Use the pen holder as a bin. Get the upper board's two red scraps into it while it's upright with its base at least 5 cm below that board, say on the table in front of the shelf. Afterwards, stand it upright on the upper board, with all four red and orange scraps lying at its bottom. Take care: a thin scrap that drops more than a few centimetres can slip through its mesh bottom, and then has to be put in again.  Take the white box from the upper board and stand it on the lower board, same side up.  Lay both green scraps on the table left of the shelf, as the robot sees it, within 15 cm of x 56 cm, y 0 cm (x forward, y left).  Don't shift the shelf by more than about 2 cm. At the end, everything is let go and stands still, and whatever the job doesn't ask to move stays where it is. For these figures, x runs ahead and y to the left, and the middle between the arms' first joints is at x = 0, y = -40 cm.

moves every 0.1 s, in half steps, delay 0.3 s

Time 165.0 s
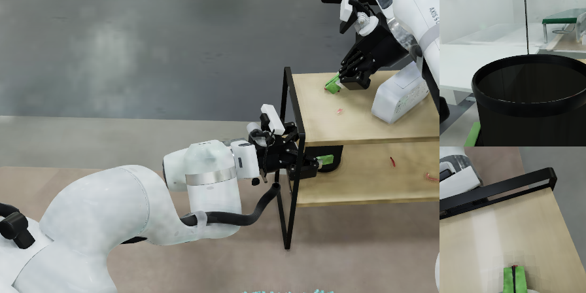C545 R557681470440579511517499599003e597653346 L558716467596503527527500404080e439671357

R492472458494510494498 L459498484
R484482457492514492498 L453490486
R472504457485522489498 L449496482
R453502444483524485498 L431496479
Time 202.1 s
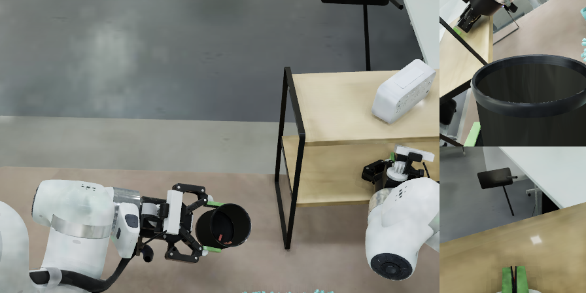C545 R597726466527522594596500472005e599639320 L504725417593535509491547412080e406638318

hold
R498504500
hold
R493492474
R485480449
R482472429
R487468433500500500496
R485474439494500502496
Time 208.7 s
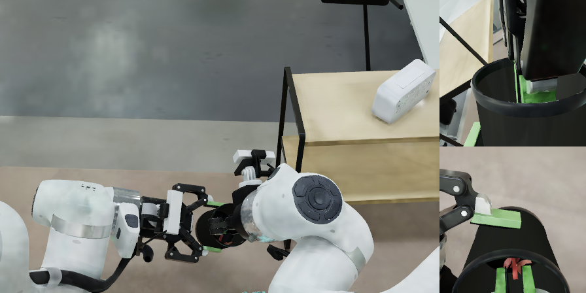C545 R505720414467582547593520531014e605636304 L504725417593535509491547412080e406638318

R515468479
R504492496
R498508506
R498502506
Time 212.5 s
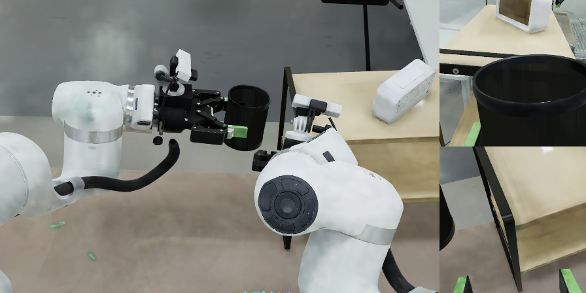C545 R537681423520560578597499476073e608636287 L516681452599513503505482402080e414646340

R519482511506512496500 L516450547478498491490
R519482511508512496500 L516450547478498491490
R519484511508514494500 L526450545486498493490
R521482511508514494500 L538454542492498494490
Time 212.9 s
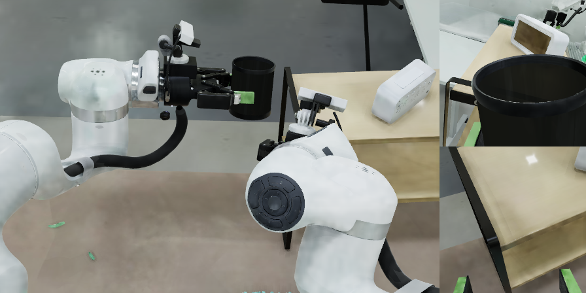C545 R541677426529555579594498467073e606636288 L519670461600507504506466406080e416650346

R517484511506512496500 L538468534494498496490
R521484511508512496500 L545482524508498498490
R527480513510516496500 L555490517520498499490
R527482515512518493500 L569500513526500501490
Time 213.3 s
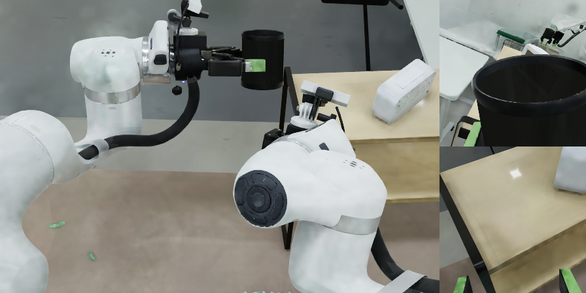C545 R545674428538549578591496459073e603636290 L526661469600503505506457410080e420656353

R527482517510518494500 L571504511528500501490
R527486517510518494500 L563506509528500503490
R527488515512518493500 L562504507530500503490
R525492515512518493500 L566510507530500503490
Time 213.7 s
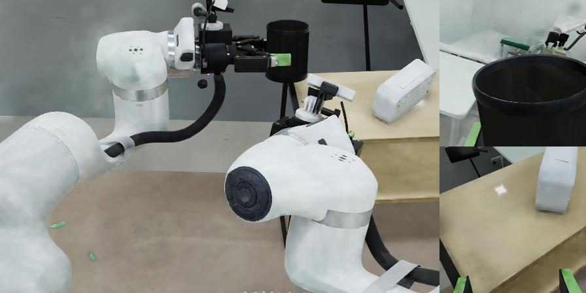C545 R551670431549542577585496448073e600636293 L539660471600502505505474404080e426663358

R525494513510516494500 L561516509526500501490
R516494509506510496500 L536510506514500501490
R512496507504508498500 L520514505506500502490
R514498505506510498500 L514522503
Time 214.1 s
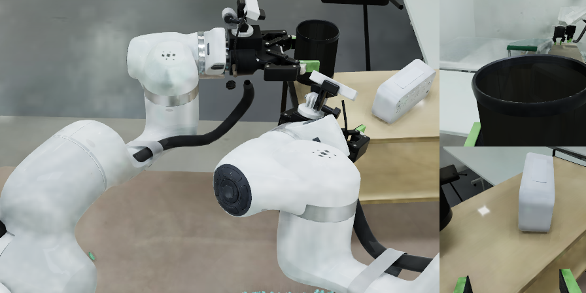C545 R556669434559534573579497438073e598636296 L550662472600502505505493400080e432671362

R514498507506510496500 L520530503504500500490
R510500506504508498500 L518522503
R506498502 L508506504
R508496502502504498500 L502508502
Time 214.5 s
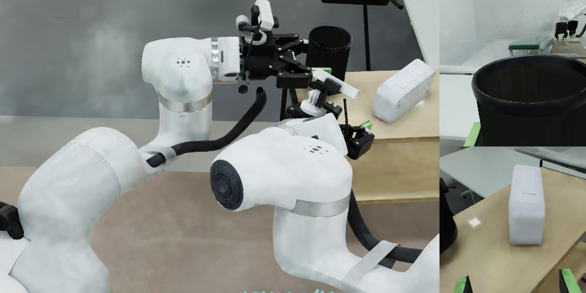C545 R559668436565529570574498433073e596636300 L556667472600502505505499400080e436676364

R508500504502506496500 L502512502
R510500506504508498500 L504516502
R508498506504506498500 L502514502
R510496504504506498500 L502514502
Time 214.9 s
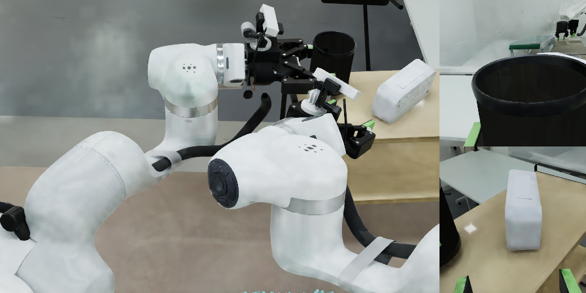C545 R560668437567527569572499430073e595636301 L557669472600502505505499400080e437678365

R510498502504506498500 L502512500
R504500502 L502506500
L500506500
L500506500
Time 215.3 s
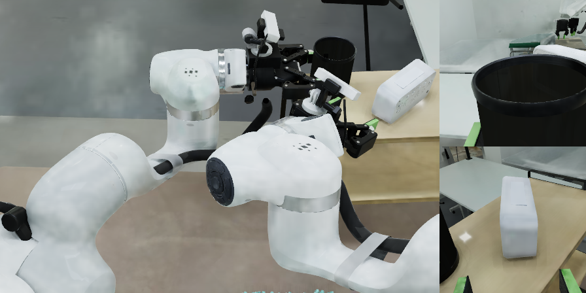C545 R562668438571524567569500427073e594636303 L558672473600502505505499400080e437679365

L500506500
L500506500
L500506500
L500506500
L500506500
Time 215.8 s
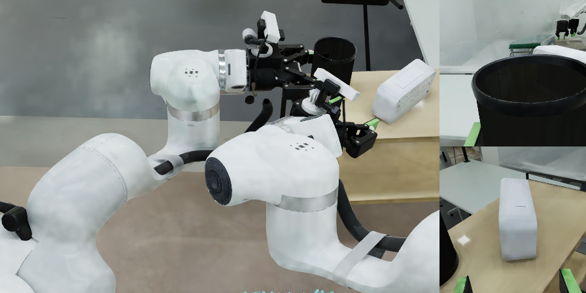C545 R563668438571524566568500427073e593637304 L558672473600501505505499400080e437679365

L500506502
L500506502
L500506502
L500506502
L500504502500500502514
L500502502500500502507
L500502502500500502507
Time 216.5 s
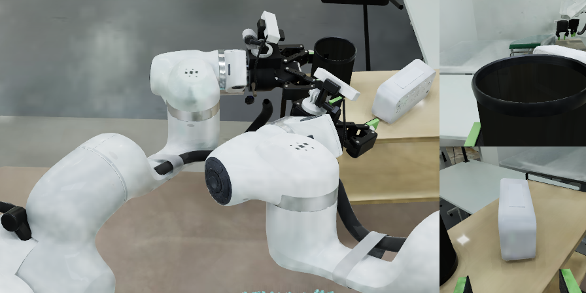C545 R563668438571524566568500427073e593637304 L558672473600501505505499400080e437679365

L500498500
L472490499
L446488497
R523508517 L428484494
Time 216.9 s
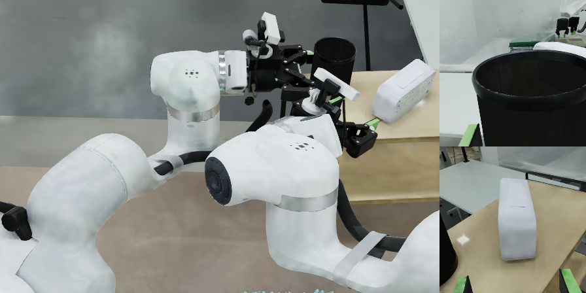C545 R563668438571524566568500427073e593637304 L558673473600502505505499400087e436678365

R546516536 L431486491
R556520549 L442484493
R550518548500500500500 L442478493
R538512538 L441464491
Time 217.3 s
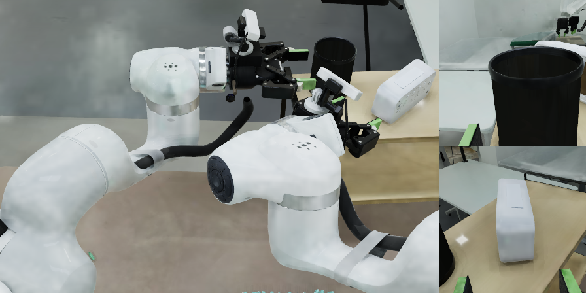C545 R567669441572524565567500426073e594637305 L546671472600503506506499400087e430669361

R532510534 L447464491
R525506527 L458468492
R519506519 L470478493
R517506519 L484488497
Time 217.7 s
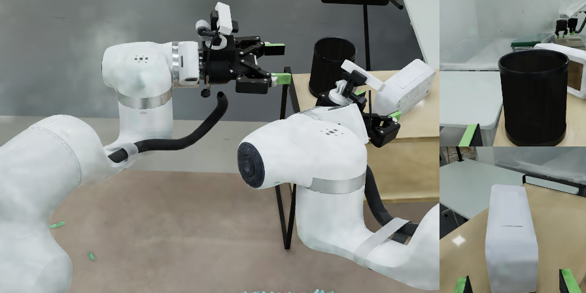C545 R576672448572524565567499426073e594637307 L535666471600502506506499400087e424662358

R517506519 L496494498
R515504519
R511502515
R509502514 L500496500
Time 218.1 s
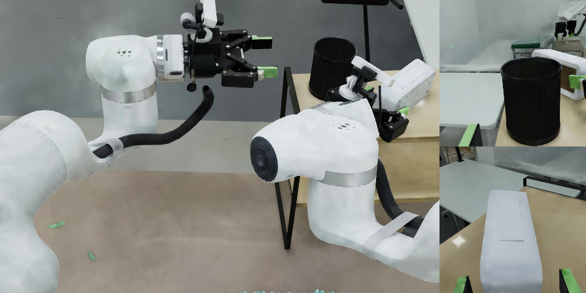C545 R581673452572524565567499426073e595637308 L530662470600502506506499400087e421659356

R509502514
R509502516
R509502514
R504502510500500500460
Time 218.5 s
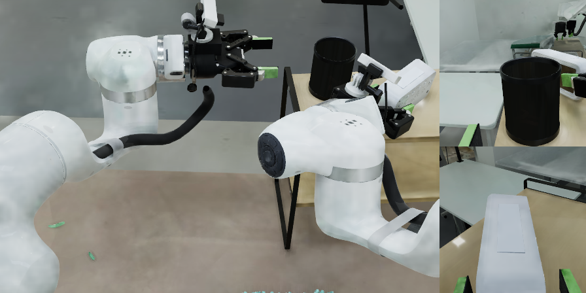C545 R584674454572524565567499426073e595637309 L530662470600502506506499400087e421659356

R500500506502500500460
R498500504502500500460
R500502504500500500460
R500502502500498500460
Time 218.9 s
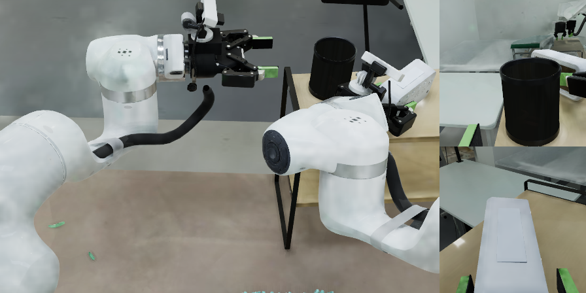C545 R585674456572524565567500426060e595637310 L530662470600502505505499400087e421659356

R500500502500500500460
R500502502500500500460
R500500502500500500460
hold
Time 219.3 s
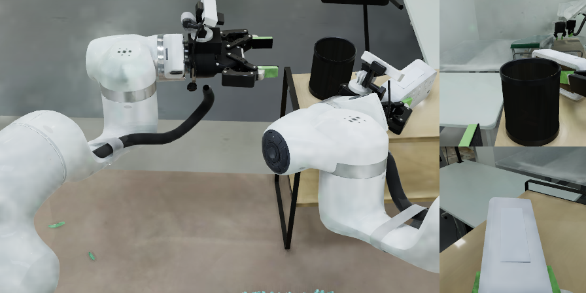C545 R585674456572524565567500426046e595637310 L530662470600502505505499400087e421659356

R489476483500498500490
R480452465500496500490
R485456439500492500490
R501486430500490500490
R509508431500488500490
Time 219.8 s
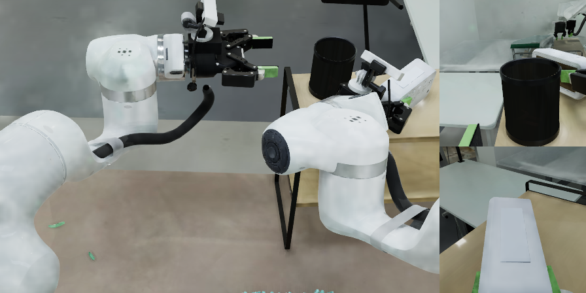C545 R583671454571525566568500426046e596637308 L530662470600502505505499400087e421659356

R505502434502486500490
R503496434502486500490
R505500432500488498490
R507500432500488500490
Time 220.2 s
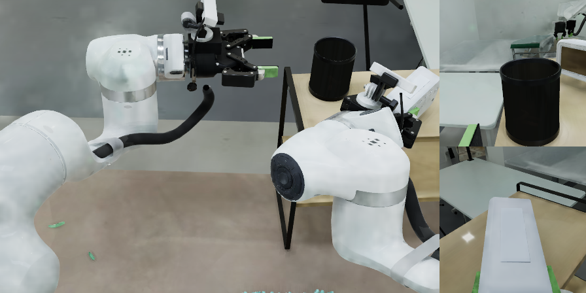C545 R583668440567525570573500431046e601636293 L530662470600502505505499400087e421659356

R503500432500488500490
R505500432500486500490
R505502432500486500490
R503512436500484500490
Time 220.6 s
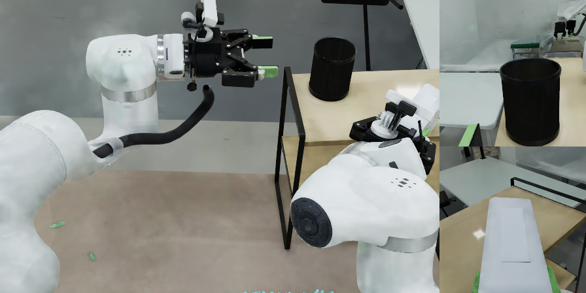C545 R583668426560524576578500438046e609639276 L530662470600502505505499400087e421659356

R503522438500484500490
R502544452500482502490
R500554466500482502490
R499564488500482500490
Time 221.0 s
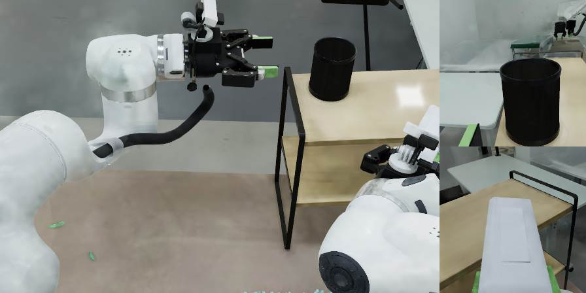C545 R584670410551524583585499448046e619646260 L530662470600502505505499400087e421659356

R498566500502482500490
R496566508502484500490
R496566510502484500490
R497562512502486500490
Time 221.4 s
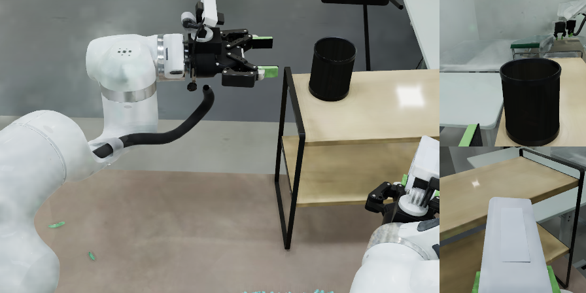C545 R584681406542525587590499457046e625652253 L530662470600502505505499400087e421659356

R497566514500484502490e482490507
R497564518500486502490e477482517
R497562522502486500490
R498554538502488500490
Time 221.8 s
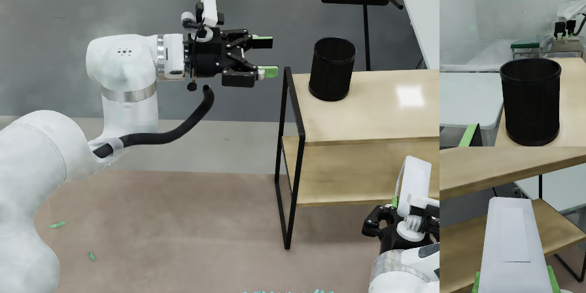C545 R583696407532524592594499467046e625652253 L530662470600502505505499400087e421659356

R498548548500490502490
R501528564500494502490
R499518568
R500512572
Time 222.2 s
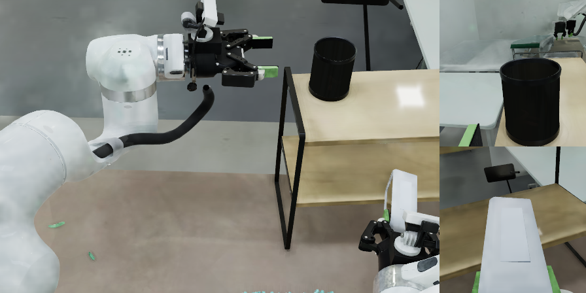C545 R583709413524524594597499475046e621646261 L530662470600502505505499400087e421659356

R502510572
R504508572
R504508572
R501510568
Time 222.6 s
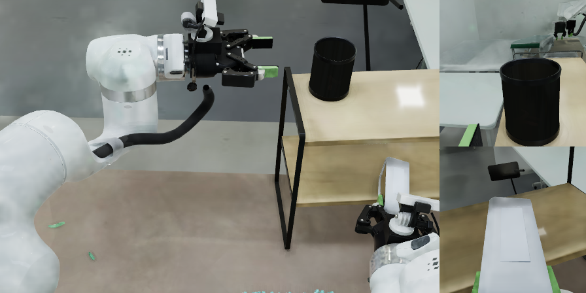C545 R584713426523525594597500477046e615639277 L530662470600502505505499400087e421659356

R501508560
R500506542
R500506534
R499508530
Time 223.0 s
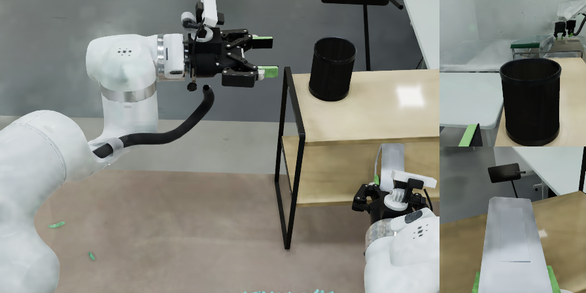C545 R586715440523525594597500476046e610636291 L530662470600502505505499400087e421659356

R499510530
R499508524
R499502516
R501504512
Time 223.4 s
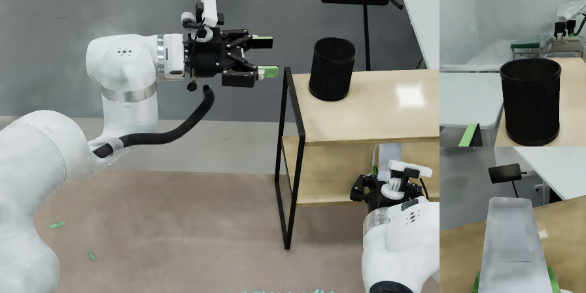C545 R586717447523525594597500477046e607636299 L530662470600502505505499400087e421659356

R499506512
R499508514
R499506516
R499506514
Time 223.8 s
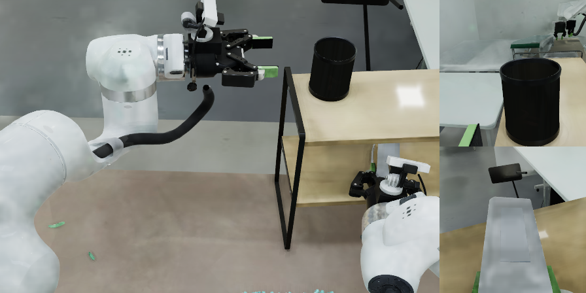C545 R586718450523525594597500477046e605636302 L530662470600502505505499400087e421659356

R498504508
R498502502
hold
hold
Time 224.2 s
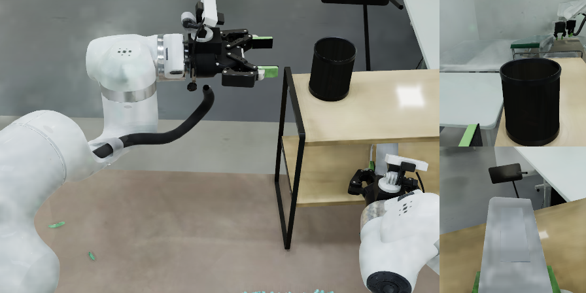C545 R586719452523524594597500477046e604636305 L530662470600502505505499400087e421659356

R498502500500498500523
R498502500500498500523
R500502500500498500523
R500500500500500500515
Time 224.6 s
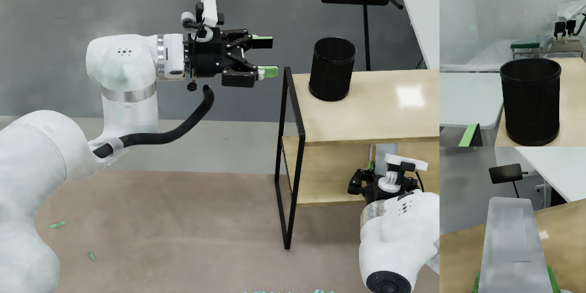C545 R586719453522524594597500477046e604636305 L530662470600502505505499400087e421659356

R493498472500500500506
R485494445
R492494452
R496488462
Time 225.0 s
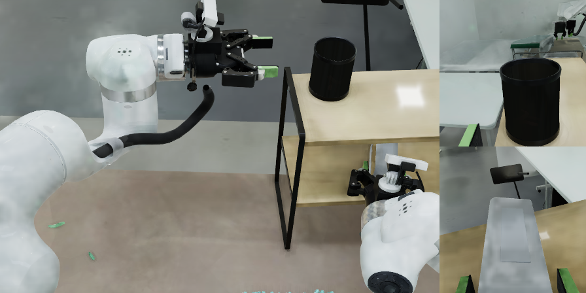C545 R586719452522524595597500478069e605636303 L530662470600502505505499400087e421659356

R493488472
R490484460
R499490474
R497484470
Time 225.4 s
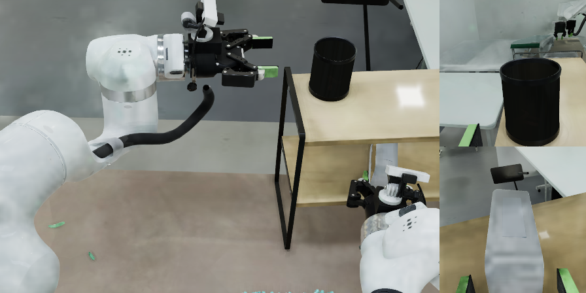C545 R584717444522524595597500478069e608636297 L530662470600502505505499400087e421659356

R488474457
R492476460
R503494484
R504508506
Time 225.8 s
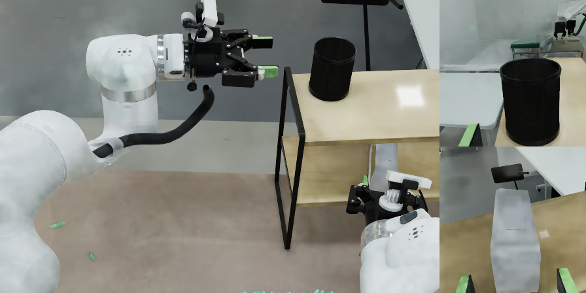C545 R582713437522524595597500478069e611636290 L530662470600502505505499400087e421659356

R496504506
hold
hold
hold
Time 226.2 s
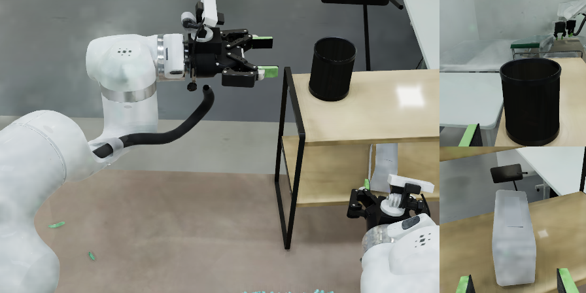C545 R582712434522524594597500477069e613637285 L530662470600502505505499400087e421659356

hold
hold
hold
hold
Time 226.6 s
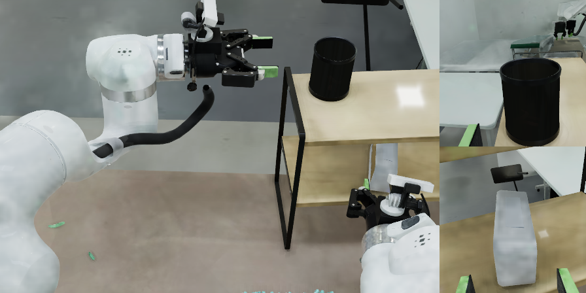C545 R582712434522524595597500477069e613637285 L530662470600502505505499400087e421659356

hold
hold
hold
hold
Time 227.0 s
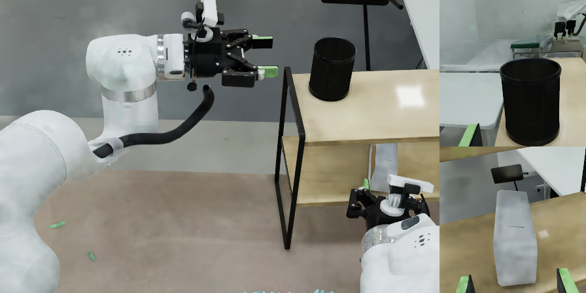C545 R582712434522524595597500477069e613637285 L530662470600502505505499400087e421659356

hold
hold
hold
hold
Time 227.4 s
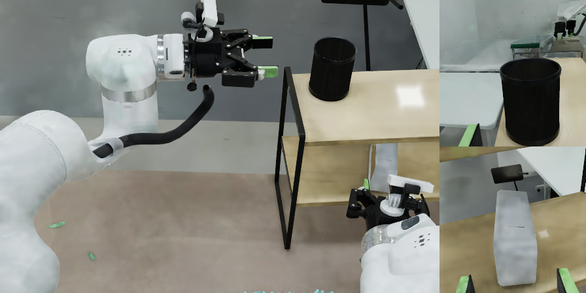C545 R582712434522524595597500477069e613637285 L530662470600502505505499400087e421659356

done
